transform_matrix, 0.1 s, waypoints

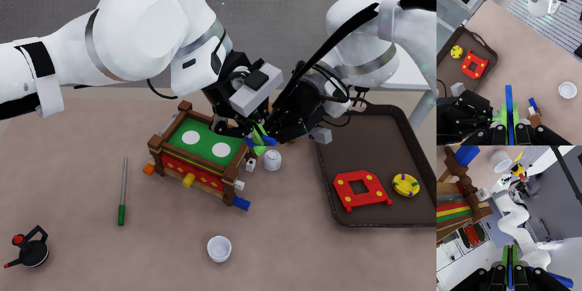R 437 -119 213, -70 66 -26, -70 -56 45, 7. L 401 -112 289, -15 -51 -85, -70 66 -27, 8. Camera 12 -52 743, 63 2 -78, 3 -100 0
right matrix: -0.149 -0.695 -0.703 0.437 -0.501 -0.560 0.660 -0.119 -0.853 0.451 -0.264 0.213; gripper: 0.007
left matrix: -0.697 -0.702 -0.149 0.401 -0.556 0.659 -0.507 -0.112 0.454 -0.271 -0.849 0.289; gripper: 0.008

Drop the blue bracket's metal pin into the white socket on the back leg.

right matrix: -0.150 -0.695 -0.703 0.438 -0.500 -0.560 0.660 -0.120 -0.853 0.451 -0.264 0.213; gripper: 0.000
left matrix: -0.692 -0.706 -0.151 0.401 -0.565 0.659 -0.497 -0.113 0.450 -0.259 -0.854 0.290; gripper: 0.000
